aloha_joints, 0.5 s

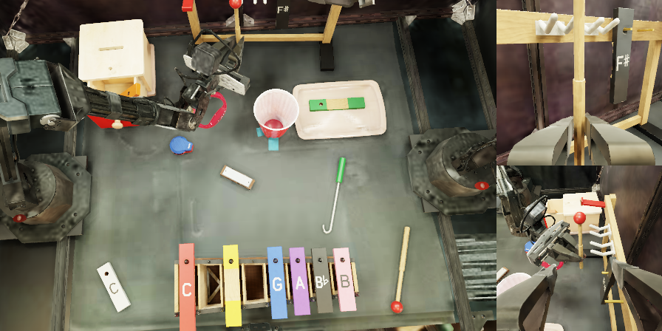R joints -66 -4 18 75 63 -96, 301 -134 300, 0 94 -35, 100 0 1, 60. L joints 19 28 28 -43 -65 22, 303 6 136, 83 -55 0, -55 -83 0, 9. Camera -201 6 854, 28 0 -96, -6 -100 -1
[0.328, 0.491, 0.490, -0.744, -1.128, 0.382, 0.16, -1.157, -0.069, 0.312, 1.310, 1.100, -1.682, 0.99]

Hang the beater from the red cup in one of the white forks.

[0.396, 0.516, 0.445, -0.681, -1.088, 0.366, 0.00, -1.157, -0.069, 0.312, 1.310, 1.100, -1.682, 1.00]
